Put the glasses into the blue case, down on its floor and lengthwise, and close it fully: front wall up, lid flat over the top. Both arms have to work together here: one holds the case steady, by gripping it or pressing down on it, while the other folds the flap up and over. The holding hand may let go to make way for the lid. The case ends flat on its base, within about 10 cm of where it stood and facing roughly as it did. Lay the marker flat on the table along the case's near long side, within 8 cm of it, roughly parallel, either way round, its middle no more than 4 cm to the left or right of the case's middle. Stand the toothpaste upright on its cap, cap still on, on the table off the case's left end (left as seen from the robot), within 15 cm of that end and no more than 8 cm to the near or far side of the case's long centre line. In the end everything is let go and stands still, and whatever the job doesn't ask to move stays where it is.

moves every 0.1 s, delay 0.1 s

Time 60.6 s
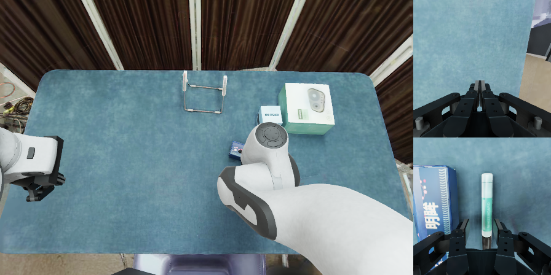C568 R541707303501600501468501405036e553564220 L416650283500600500506500400001e435553169

R540468473500492508500
R547480465499491509500
R546486461499490510500
R543487459500489510500
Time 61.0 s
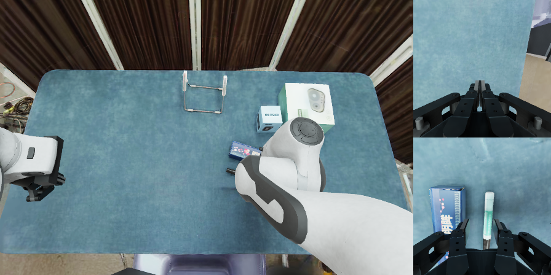C568 R552697300492600501473499404036e558559211 L416650283500600500506500400001e435553169

R530488467500491508500
R528487467500491508500
R528486467500491508500
R532486465501490510500
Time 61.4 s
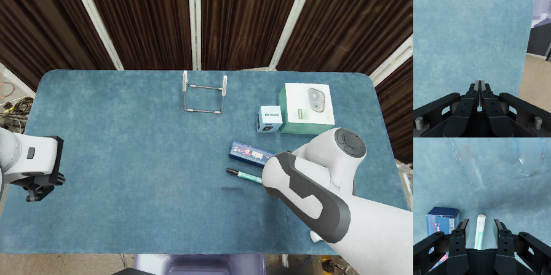C568 R564696294483599500480497402036e563557207 L416650283500600500506500400001e435553169

R526487470501492507500
R530487469501492508500
R531487468501491508500
R535486465501490510500
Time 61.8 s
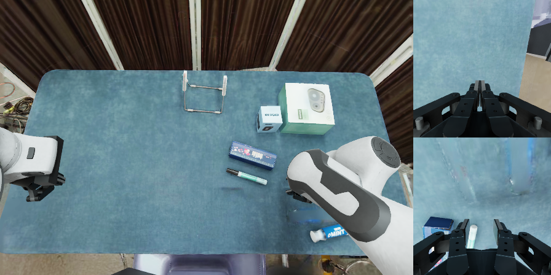C568 R574694288475597499486496401036e566555204 L416650283500600500506500400001e435553169

R529487470501492508500
R530487470501492508500
R530486471501491509500
R533486470501490510500
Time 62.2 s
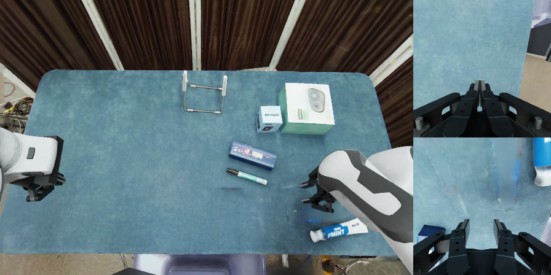C568 R584693281468595497493495400036e570555202 L416650283500600500506500400001e435553169

R527487477501492509500
R530487478502492509500
R531487477502492510500
R535488475502491511500
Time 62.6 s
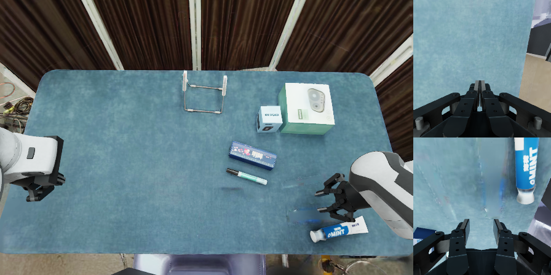C568 R594691275460592495500495400036e573555200 L416650283500600500506500400001e435553169

R528491480501493509500
R531493480501492509500
R533495479500491510500
R538496476500489511500
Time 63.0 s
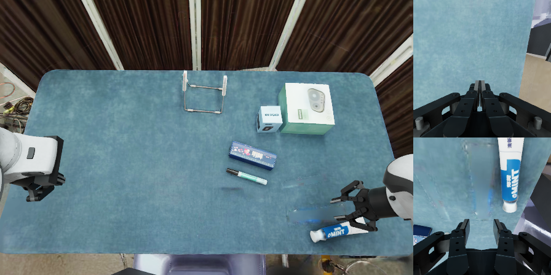C568 R603687269453588495506497400036e577555199 L416650283500600500506500400001e435553169

R533498479500491509500
R534502478499491508500
R531504478499491507500
R529504478499490507500
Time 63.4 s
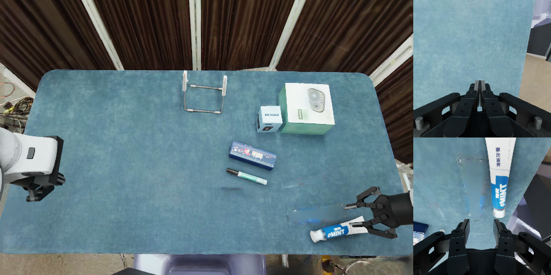C568 R612686265445583494511500401036e582558201 L416650283500600500506500400001e435553169

R528504479498490506500
R525503480498491505500
R518506484498493504500
R511508487498494503500
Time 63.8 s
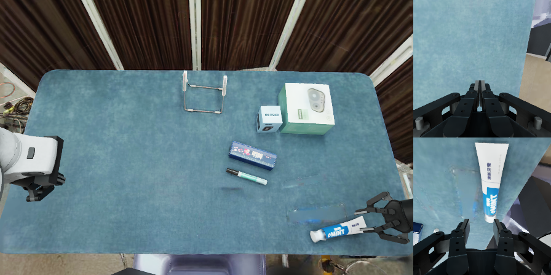C568 R619688261441580492515501401036e587561204 L416650283500600500506500400001e435553169

R506509488498494502500
R504509488498494501500
R504508489499495501500
R505508490499495501500
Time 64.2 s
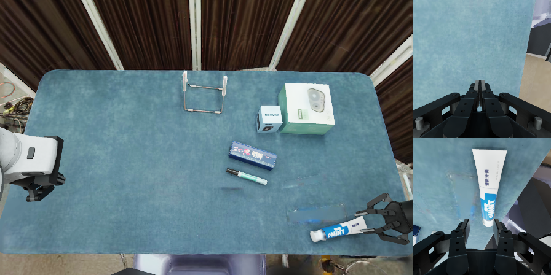C568 R620690261440579491516501401036e589562206 L416650283500600500506500400001e435553169

R505507490499495500500
R506505491500495500500
R506504491500496500500
R506502491500496500500
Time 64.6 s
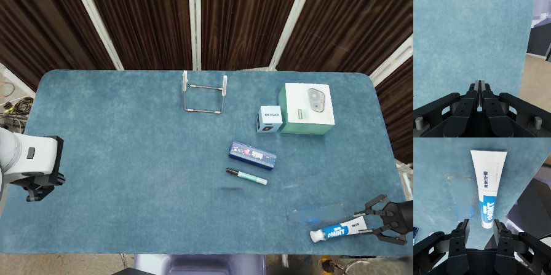C568 R620692260439579490517500401036e590563207 L416650283500600500506500400001e435553169

R506501491500496500500
R506501492500496500500
R506501491500496500500
R505501491500496500500
R505501491500496500500
R505501491500496500500
R505501491500496500500
R505501491500496500500
R505501492499497500500
